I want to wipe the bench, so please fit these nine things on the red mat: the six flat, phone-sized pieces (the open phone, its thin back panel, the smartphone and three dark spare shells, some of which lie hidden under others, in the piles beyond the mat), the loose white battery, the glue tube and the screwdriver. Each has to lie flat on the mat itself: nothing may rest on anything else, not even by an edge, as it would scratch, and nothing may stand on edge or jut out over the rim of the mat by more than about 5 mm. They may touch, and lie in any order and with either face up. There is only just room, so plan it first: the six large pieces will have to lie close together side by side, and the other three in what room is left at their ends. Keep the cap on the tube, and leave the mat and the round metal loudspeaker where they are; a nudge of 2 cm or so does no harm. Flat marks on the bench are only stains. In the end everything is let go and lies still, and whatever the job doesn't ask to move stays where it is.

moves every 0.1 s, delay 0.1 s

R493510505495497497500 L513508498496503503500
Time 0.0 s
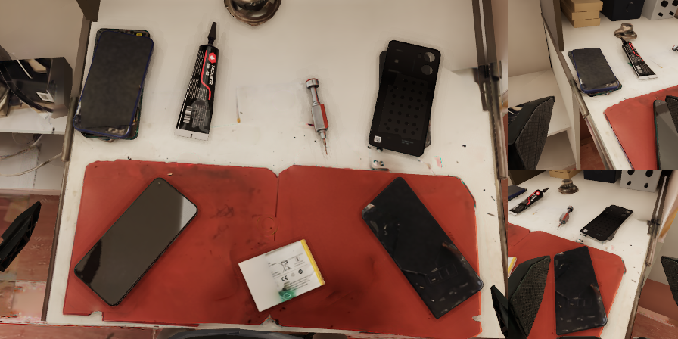C573 R559636266465525590594505535082e546640197 L427641289545525586589493455082e432647217

R487521509491495494500 L525517495492506506500
R486521510491495494500 L526517495492506506500
R485523510490494493500 L528518495492507507500
R484525512489494492500 L531520495491508508500
R486521510490494493500 L527518494492507507500
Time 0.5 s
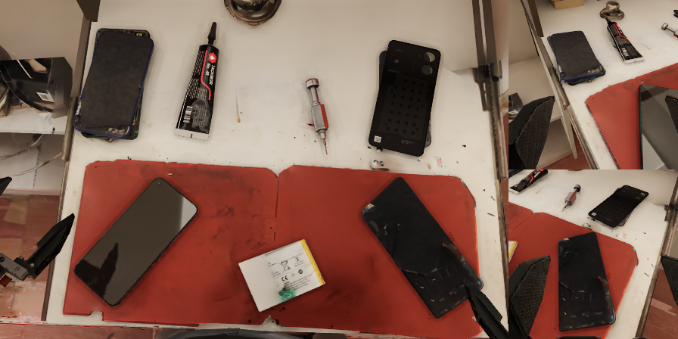C573 R554644269461538584591504541082e547639198 L436647287549536579586495449082e433647215

R485522510490495494500 L528518494492507507500
R484525511489494493500 L530520494491507507500
R485521510491495493500 L527518494492506506500
R486521509491495494500 L525518495493506506500
R487520509492495494500 L522517495493505506500
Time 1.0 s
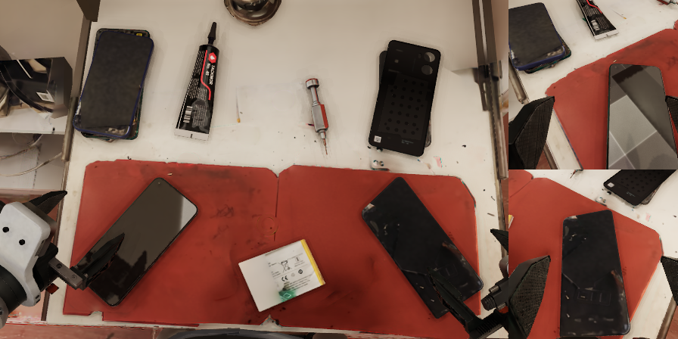C573 R548654273458554573588503548082e552638201 L448654284553550569581497441082e433646213

R488520509492495494500 L522517495493505506500
R491518507493497495500 L518515495494504505500
R495511504496499497500 L511509497497503503500
R497510503 L507508499498502502500
R498509504499500499500e503498501 L505508500
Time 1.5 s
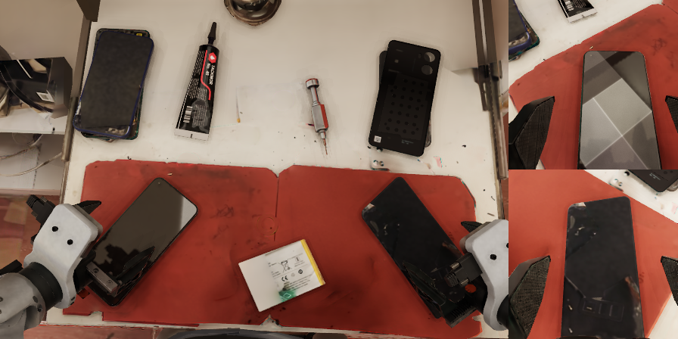C573 R544661276458563565585503552082e555638206 L456660282553558562577497436082e432646213

R498509505e503498502 L505509501
R497507504500498499500 L503508501e497497497
R496505503 L503507500499500501500e497497497
R497504503 L504506498
R498504504 L505505499
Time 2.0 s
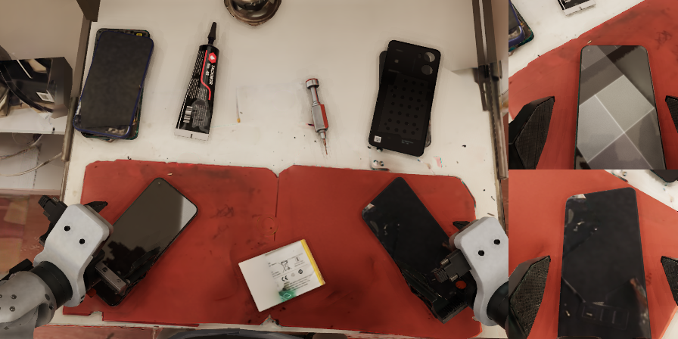C573 R543665277457565563585504553082e556638206 L457664283552560561577499436082e432645212

R498504505500500499500 L504506500500501500500
R499503504 L503505500
R500501503 L501504499
R501500502 L500502499
R501499502
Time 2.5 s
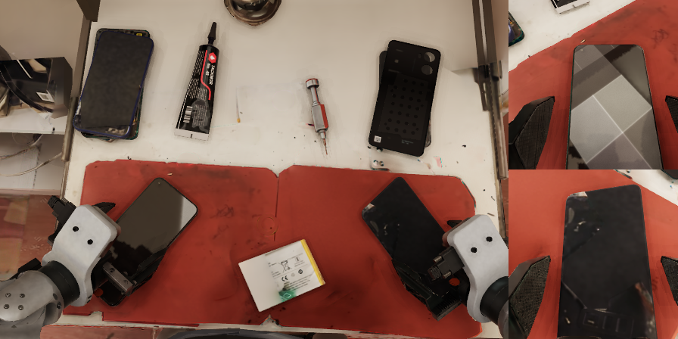C573 R542667277457565562585504553082e556639207 L458665283553560560576498435082e432645212

R501498502
R501498503
R501498502
R500498502
R500499501
hold
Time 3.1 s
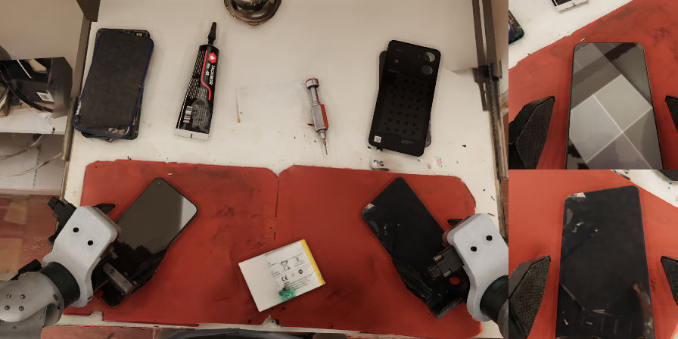C573 R542667278458565563585503553082e556639207 L458666283553560560576498435082e432645212

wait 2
R500502500 L501502500
R499505500 L502505500500500501500
R499507501 L502508500
R499508500 L501510501
R499507500 L501508501
R499506500 L500507501
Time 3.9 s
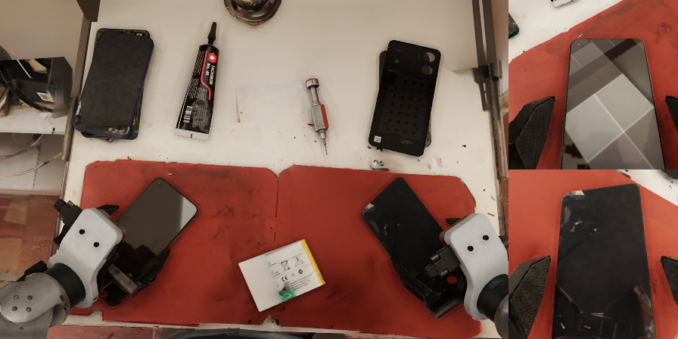C573 R542668278458565563585502553082e555639207 L459668283552560560576499435082e433645211

R499506500 L500507501
R499507501 L500507501
R499505500 L501505501
R499504500 L501505500
R499504500 L500506500
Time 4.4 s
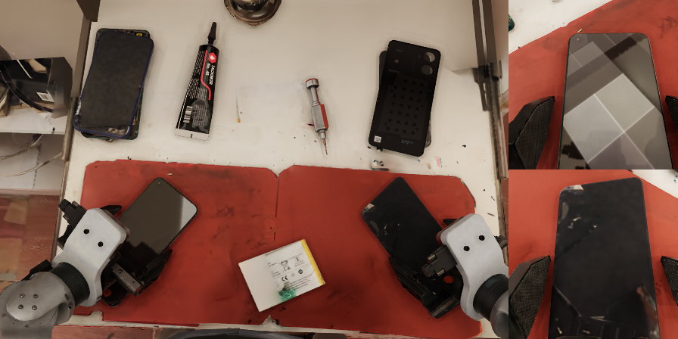C573 R542670278458565563585503553082e555639207 L459670283552560560576499435082e434646211

R499504500 L500505500
R499503500 L500503500
R499502500
hold
hold
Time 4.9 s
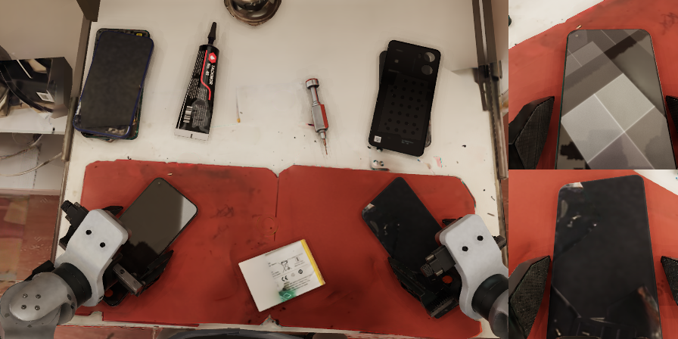C573 R542671278458566563585503553082e554640207 L459671283552560560576499435082e434646210

R499501500500500501483 L500500500500500500478
R499500500500499500483 L500500500500500500478
R499500500500499500490 L500500500500500500487
R499500500500500500491 L500500500500500500488
R500500500500500500491 L500500500500500500488
R499500500500500500491 L500500500500500500488
R499499500 L500498500
R500497500 L500497500
R500494500500502500490 L500494500500498500490
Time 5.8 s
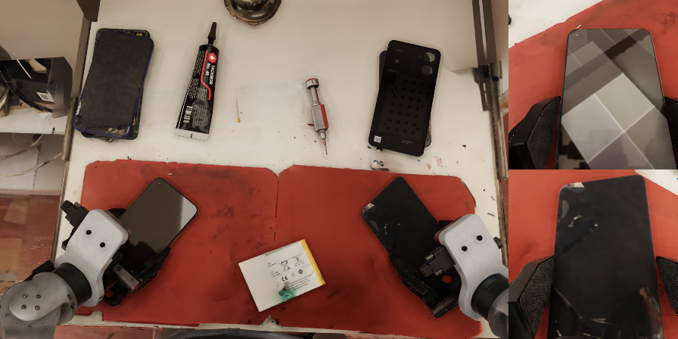C573 R542671279458565563585503553075e554640207 L459671283552561560576499435073e434646210

R500491500500504500490 L499490501500496500490
R501489501500506500490 L500488502501495500490
R500489501500506501490 L500488503502495500490
R500493501501504501490 L501491502502497500490
R500496500 L500494502
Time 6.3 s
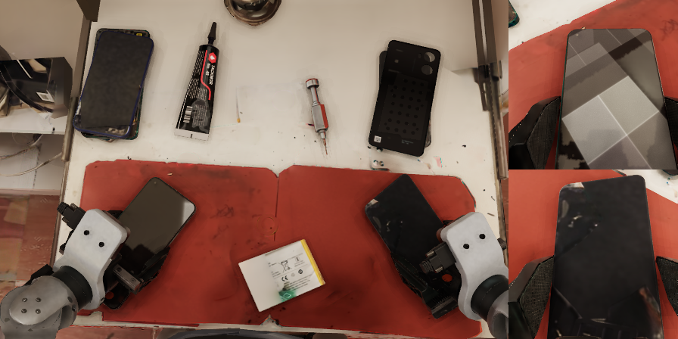C573 R542668279462566565588503548075e554640207 L459669282548561562580498440073e435646211

R500498500 L500495503
L500496503
L501496503
L501496503
L501496502
L500497501
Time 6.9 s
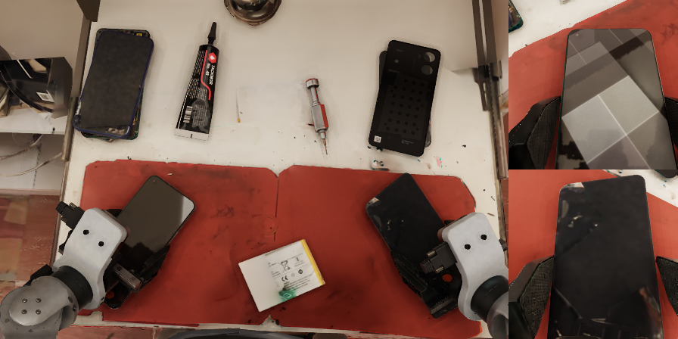C573 R542667279462565566588503547075e554640207 L459668283548561563580499440073e435646211

hold
hold
hold
hold
R503500501499506500490 L496501503500493500490
R505500502499512500490 L492501507500487500490
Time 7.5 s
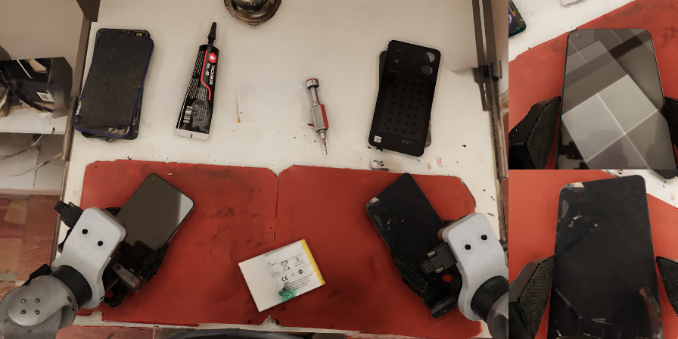C573 R542667279463565567589503546075e553641207 L459668283547560564581499442073e436647211

R507501502499517500490 L489501509500482501490
R508500503500518499490 L488501508499481501490
R508500503500518499490 L487502507499481501490
R509500504500518499490 L487502507499481501490
R506501502499511499490 L491502504499488501490
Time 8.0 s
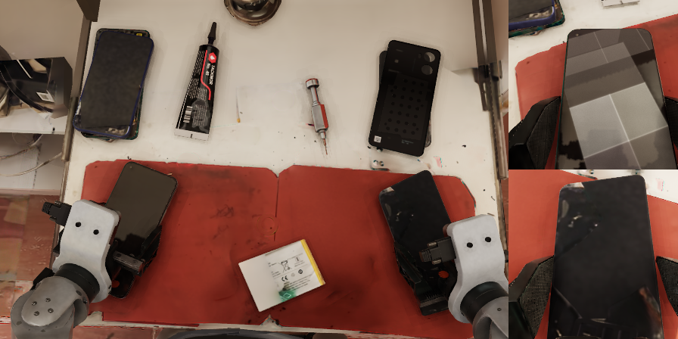C573 R544667280479565573597504524075e548644208 L454668287529560574593499464073e442650213

R506501501499510498490 L493502504499490501490
R506501501499510498490 L493502504499490501490
R505500502500511499490 L494501505500489500490
R503501501499507499490 L496501503499493500490
R502501501499506499490 L497501502499494500490
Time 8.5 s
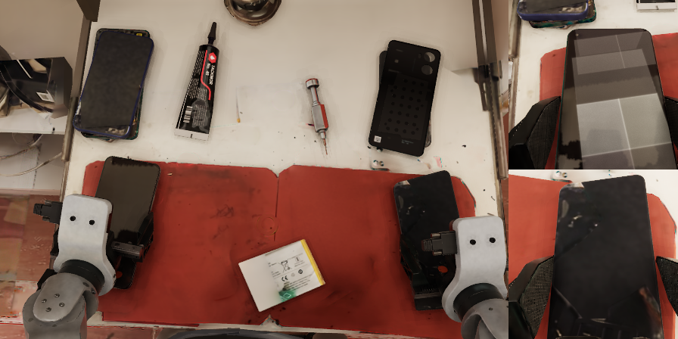C573 R546668281492565575600503508075e543647210 L451668290516561578598499481073e447652216

R502500502500506499490 L497501503500494501490
R501500502500507500490 L496501503500492501490
R502500502500507500490 L496501504500492501490
R501501501500506500490 L497501503500494500490
R501501501500503499490 L499501501499497500490
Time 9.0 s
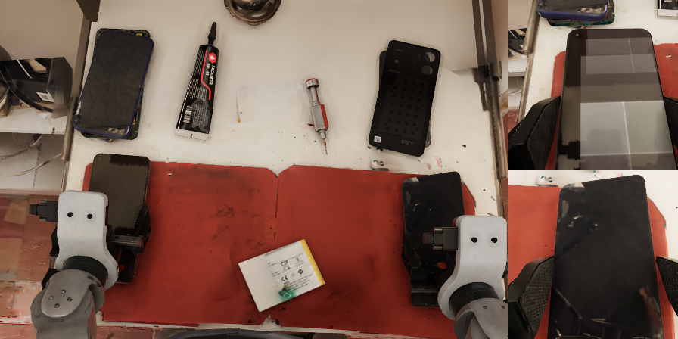C573 R548668281500565576600504496075e540649212 L448668291506560579600499493073e450653218

Re503499501
hold
R496500501
R497501500
R498501500 L502500501
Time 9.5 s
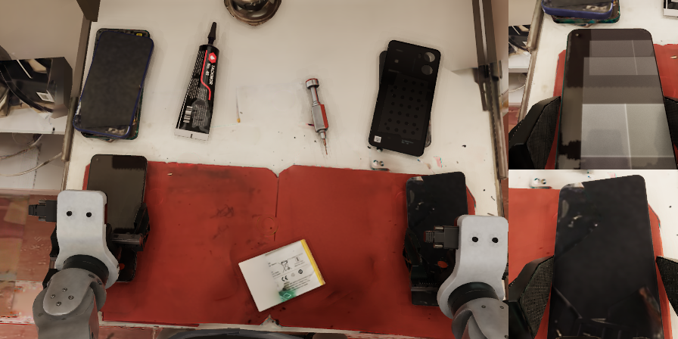C573 R548668281502565576600502495075e540649212 L448668291505561579600499494073e451653219

hold
hold
hold
hold
hold
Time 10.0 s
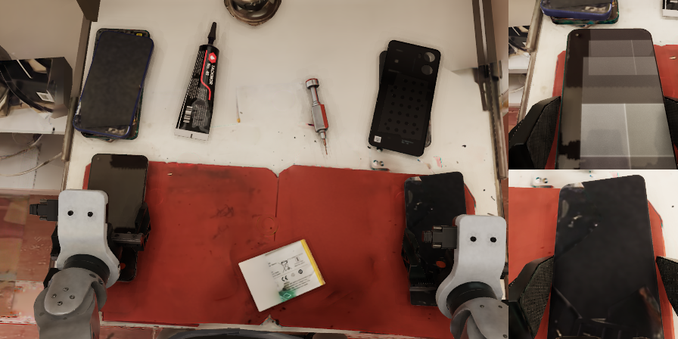C573 R548668281502565576600502495075e540649211 L448668291505561579600500494073e451653219

R504500499 L496500500
R507501499 L493501500
R511501499 L490501501
R511501499 L490501501
R508502498 L493503498
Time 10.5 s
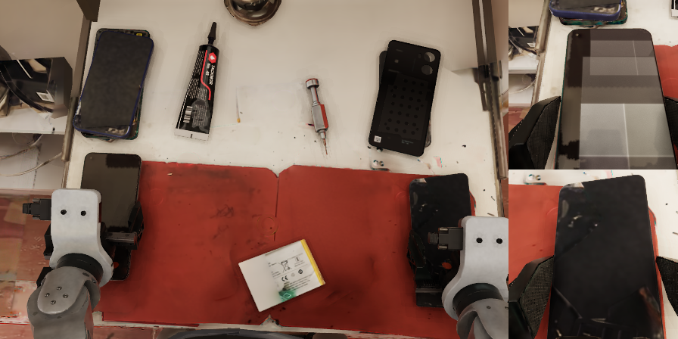C573 R550668281502566575600502496075e541648211 L446668292504561579600501494073e450653219

R504504497 L498505497
R501503497 L501505497
R500503498 L501505497
R500503497 L501504496
R500504497 L501505495
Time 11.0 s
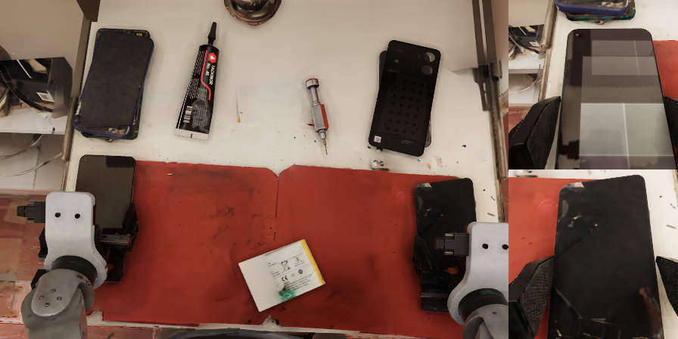C573 R552670279502566575600502495075e541647208 L444670291504561579600501494073e449653216

R500503497 L501505495
R500503497e503496493 L501504496
R501502497e504496494 L501504497
R499501499 L501503497
L501503498e506500498
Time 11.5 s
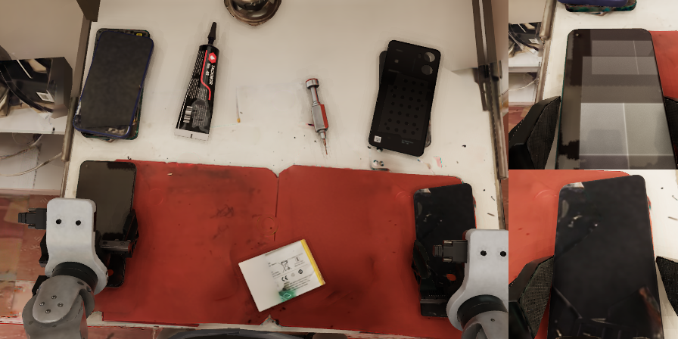C573 R552671278502565576600502496075e541646205 L444671290504561579600501494073e450652214

L501502498e506500498
L500502498
hold
hold
hold
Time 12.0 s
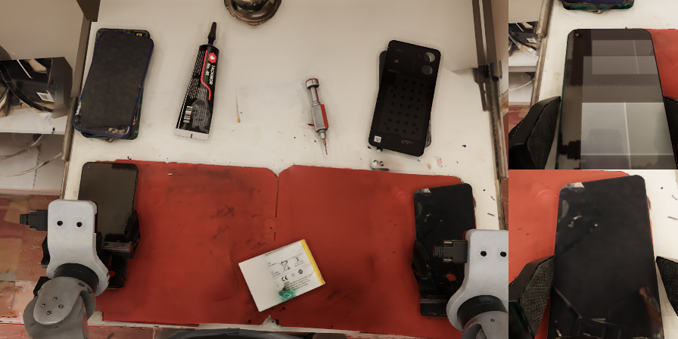C573 R552671278502565576600502496075e541646205 L445671289505561579600500494073e452652214

hold
R500501499499500501514 L500501499500499500514
R500501500499500500508 L500501499500499500510
R500501500500500500506 L499500499500499500508
hold
hold
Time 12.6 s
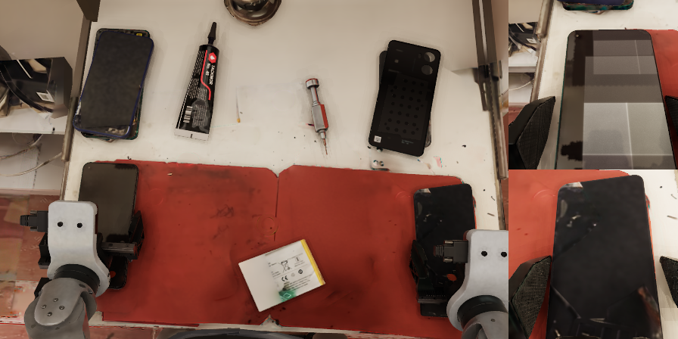C573 R552671278502565576600502495081e541646205 L445671289505560580600500494081e452652213

hold
R500497500 L500499500
R500493501 L500497501
R501490502 L500496502
R501487504 L500494503
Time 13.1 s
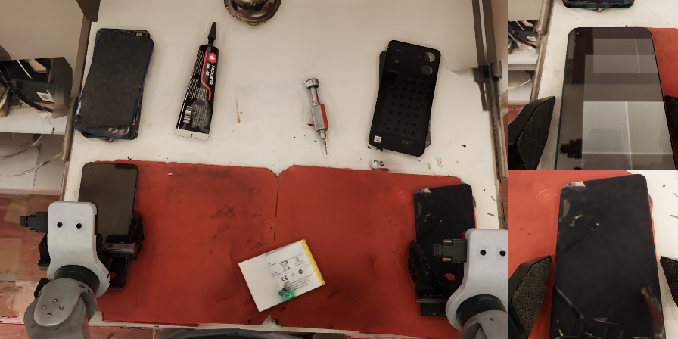C573 R551671278501566575600503496082e542647207 L445671289505561579600499495081e452652214

R502486507 L500494502
R502487510 L500494502
R500486520501498499500 L500494502
R498485529500496498500 L500494503
R493490519499489498500 L500495504
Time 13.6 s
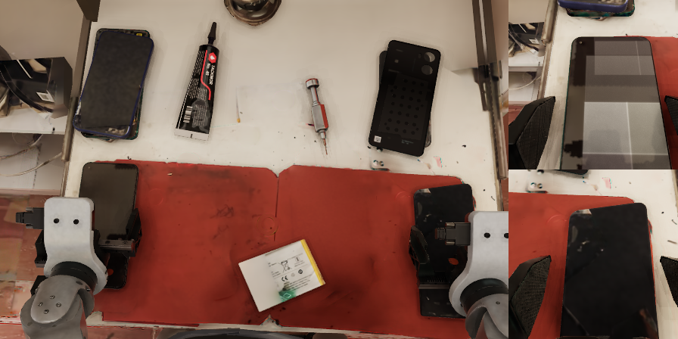C573 R550664285499565576600503499082e546647213 L445669290504561579600500495081e451653216

R487497504498483498500e525486501 L500495504
R482498495499479498500e526482488 L500495505
R478494497502478500500 L500495506
R479494498502479500500 L501495510500501500484
R480494497502478500500 L501495512499501500484
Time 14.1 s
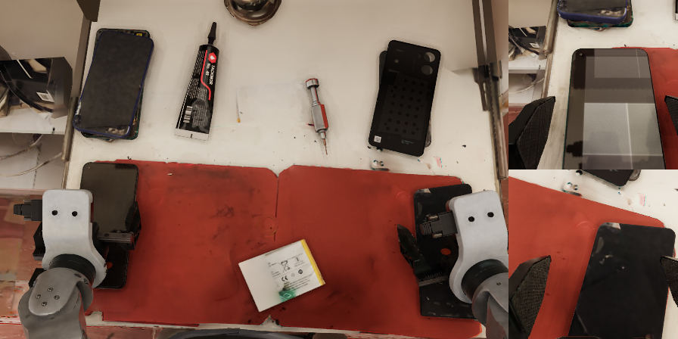C573 R544665284480569570596501527082e556641215 L445666292504560580600500495075e450653221

R481494497502478499500 L501495516499501500491
R481494496502478499500 L501496517e501501527
R481494497502479499500 L504497519498500500500e504500529
R482495497502479498500 L505498520497499501500
R483495497502479498500 L510499521495501500500
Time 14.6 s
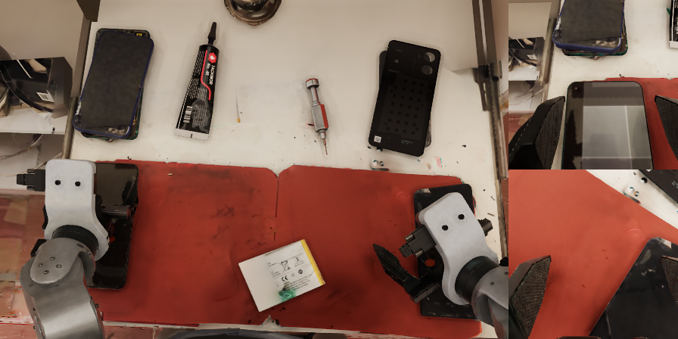C573 R535664281459569559583501555082e562635214 L447664299506560580600500493066e450653231

R483495497502479498500 L513499522495502500500
R483494498503479498500 L512498522494501502500
R483494498503479498500 L513498522494501503500
R484494498503478498500 L514498522495501502500
R484495497502478498500 L515499523495502502500
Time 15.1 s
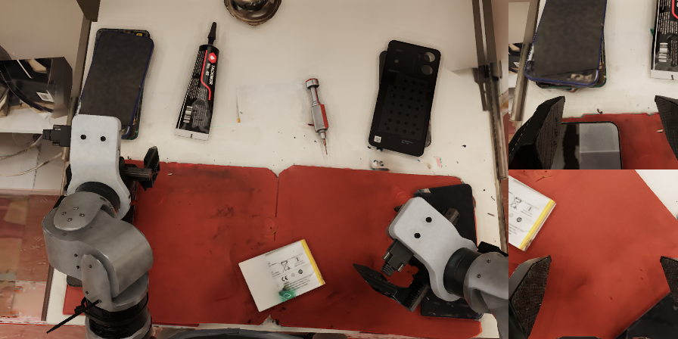C573 R527663277443571542561501579082e566630218 L453662309508565576600499491066e458651244

R484495497502479498500 L517498523495503501500
R483496497502479498500 L518497524495503501500
R483496497502479498500 L517497523495503501500
R484496496502478498500 L518497524496503501500
R485496496502479498500 L519497525496503500500e522481520
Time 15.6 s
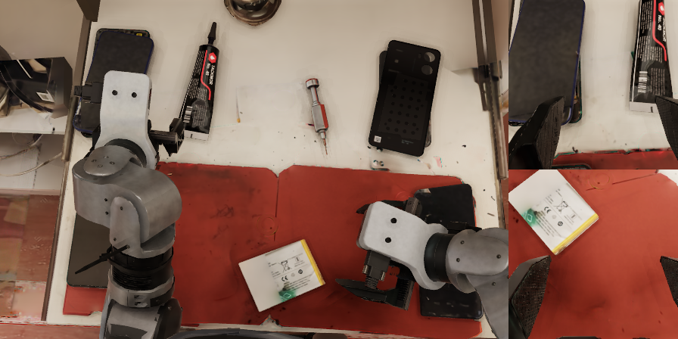C573 R518662274434572521532502595082e568627226 L460661318509570571599499488066e463645254

R485497496502479498500 L521496525496504500500e524478519
R484497496502479498500 L516496525496503502500
R484497496502478498500 L514496525496503503500
R484497496502478498500 L518496524496504501500
R484497497502479498500 L521496524496505500500
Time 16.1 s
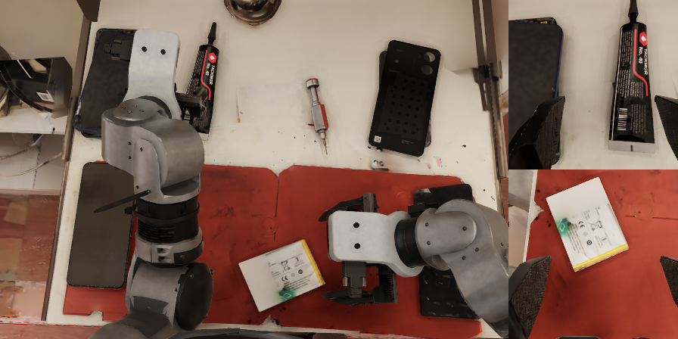C573 R511662271432573498499502600082e566627236 L467661327511575565599499485066e471637261

R483499496501479498500 L518501520498504500500
R484500497501480498500 L515504516499503500500e510484507
R490500499502486499500 L511502511
R494503502503492499500 L508498510
R495505504503496500500 L504496508502502502500
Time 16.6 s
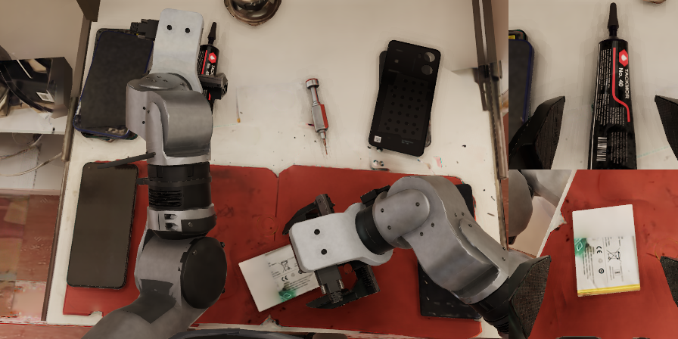C573 R504663267437574477471505596082e562628245 L473664333513578561598497483066e474630265

R494504506504497501500e498496507 L507493509502503501500
R496503506504498501500e500494507 L508492509503503500500
R496501506504498501500 L507491509503503500500
R494500505503498502500 L507491508503502501500
R494499507503498502500 L508491508503502501500
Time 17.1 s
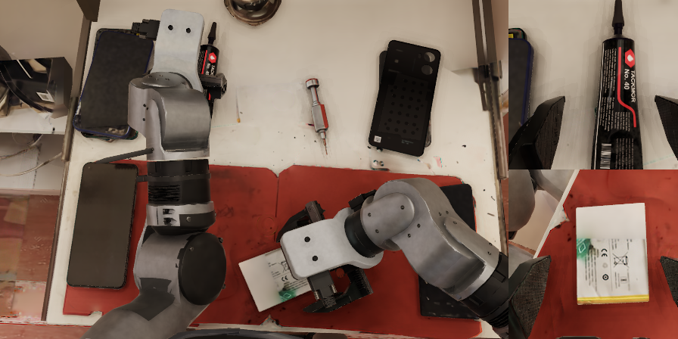C573 R503667266439574473466506594082e561628246 L473666334513579560598498482066e474630266

R495499507504498501500 L507491509503502501500
R496499508504499501500 L508490508503503500500
R498497509505500501500 L508490507503503500500
R498495509505500501500 L505488507504502500500
R499495509505500501500 L505488507504502500500
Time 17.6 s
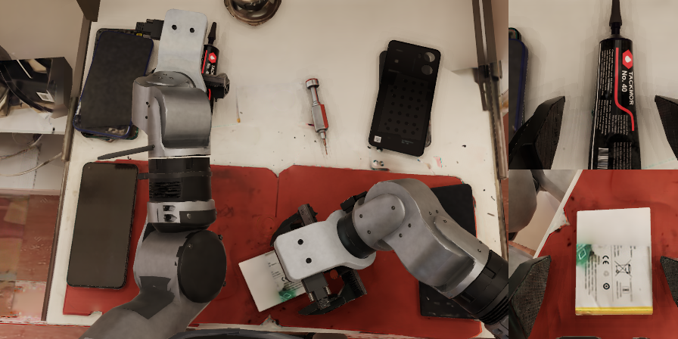C573 R502668265439574471464506593082e561629247 L473667334512579560598498482066e474629266

R499495509504501501500 L505488506503502500500
R499494509504501501500 L505489506503502501500
R499495508504501501500 L504491505502502501500
R499497505 L503495503
R499498503 L502497502
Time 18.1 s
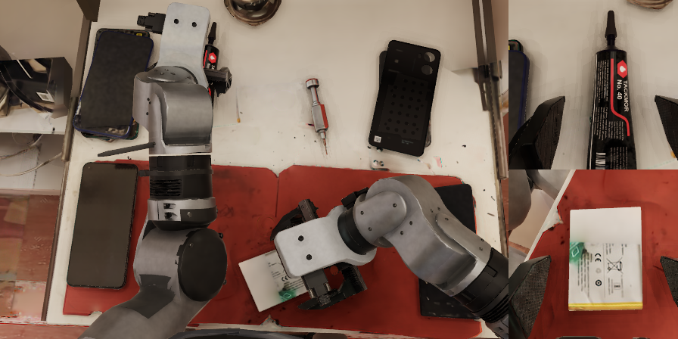C573 R502667267439575474465503593082e561628247 L474664336513578561598498481066e474628266

R500499501 L501498501
R500499501
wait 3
R499502499499499500500 L500504502
R499504499 L500509503500501500500
R499506499 L501512504
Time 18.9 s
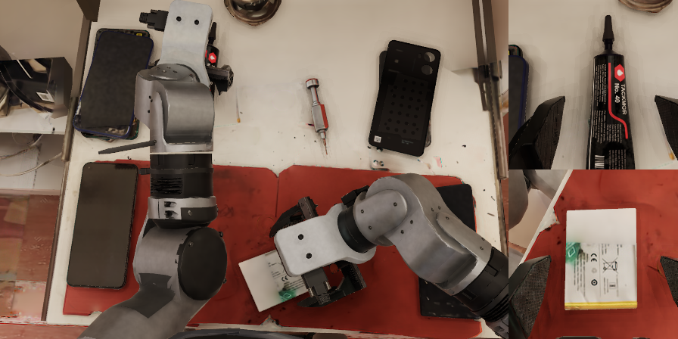C573 R501667268438575475464502593082e560628247 L475665336513578562598499480066e474628267

R500507499 L501513504500502499500
R500505499 L501511502
R500506498 L500510502
R500506498 L500510500
R500507497 L500510500
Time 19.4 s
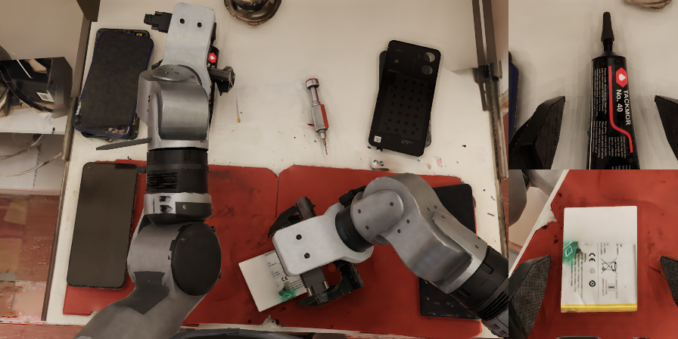C573 R501668268439575475464502593082e560629248 L475668338515577562598499478066e473628267

R500505498 L500507499
R499506498 L499508499
R499507498 L498509499
R499506498 L499509499
R500506497 L500508499
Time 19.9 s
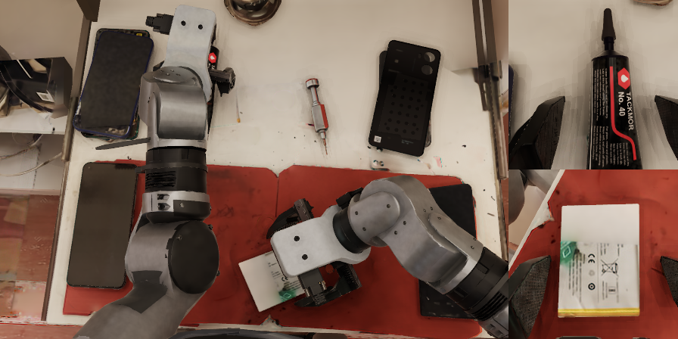C573 R501670268439575475464502593082e559630247 L476670339515577562597499478066e472628267

R500506497 L499508498
R500506497 L499506498
R500504498 L499505498
R500503498e501497502 L499504498
R500502498 L499504498
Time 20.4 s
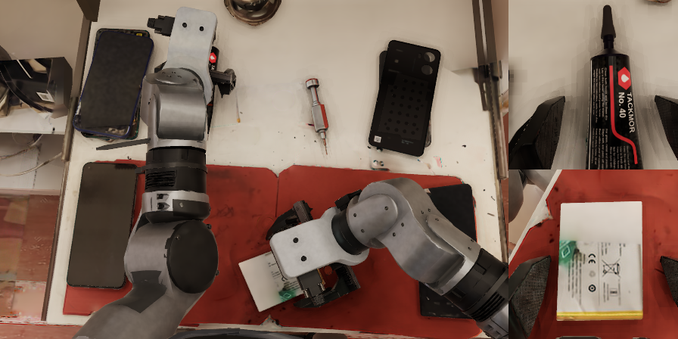C573 R501671268439575475463502593082e559630247 L476671339515577562597499478066e472628267

R501503498 L499504498
R501503498 L499503498
R501502498 L499502499
R501502498
R501502498
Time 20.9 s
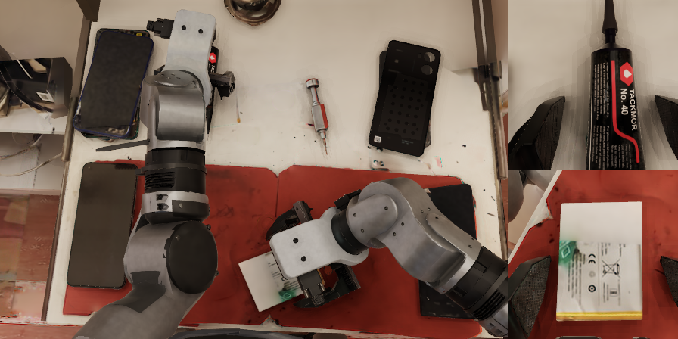C573 R501671268439575475463502593082e560629248 L475672338515577561598498478066e472629267

R500502498
R500502498
R501502498
R501502498
R501502498498500499493 L500500500500500500493
R500502498498500499493 L500500500500500500493
R500502499499500499486 L500500500500500500486
R501502499499500499486 L500500500500500500486
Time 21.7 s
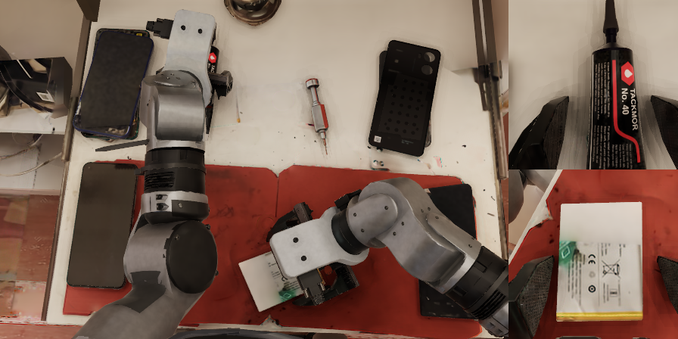C573 R500671268438575474464502593072e560629248 L475672338515577561598498478056e472629267

R501502498499500499486 L500500500500500500486
R501502498499500499486 L500500500500500500486
R501502499499500499490 L500500500500500500486
R501502499499500499491 L500500500500500500486
R501502499499500499493 L500500500500500500486
